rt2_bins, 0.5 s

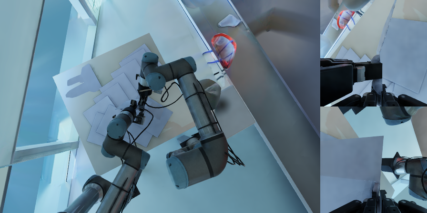R 389 -99 291, -50 50 -71, -49 51 70, 9. L 419 -68 269, 30 -30 -91, -64 64 -42, 9. Camera 244 -137 1286, 11 -6 -99, -49 -87 0

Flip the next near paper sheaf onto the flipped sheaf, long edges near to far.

0 134 132 128 121 120 131 255 134 133 128 120 121 131 255
